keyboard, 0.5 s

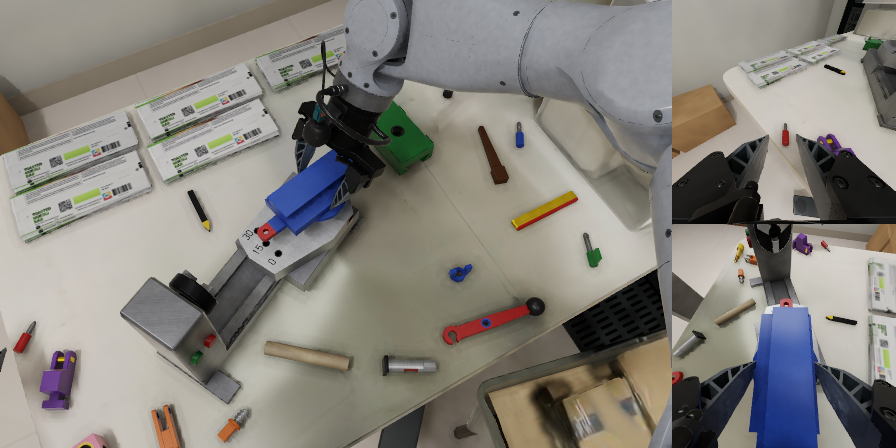R -25 679 407, -37 87 -33, -66 0 75, 66. L -458 749 190, 15 63 76, 98 0 -19, 33. Camera 809, 0 89 46, 100 0 0

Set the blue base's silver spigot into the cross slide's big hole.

R> a1 f1 q1 x40 L> x1
